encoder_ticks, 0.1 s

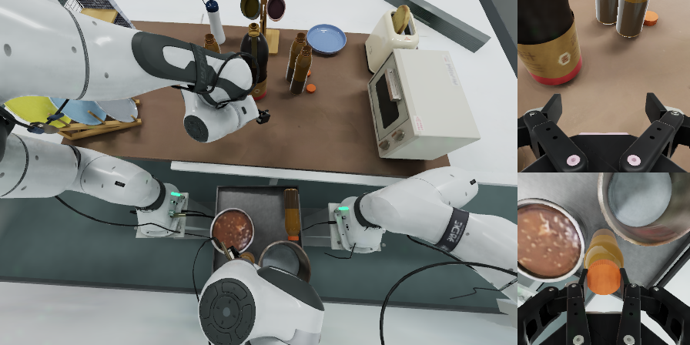R joints 24 -56 79 -132 59 105 130, -213 27 98, -1 1 -100, -82 -58 0, 41. L joints -19 -13 -33 -149 126 167 -145, 347 29 101, 70 -38 -61, -47 -88 0, 88. Camera -119 -9 702, 32 2 -95, 7 -100 0
2324,1407,2950,546,2721,3248,3527,41,1828,1902,1667,355,3487,3951,393,88

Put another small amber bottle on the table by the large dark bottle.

2342,1420,2833,643,2628,3119,3582,1,1828,1902,1667,355,3487,3951,393,88
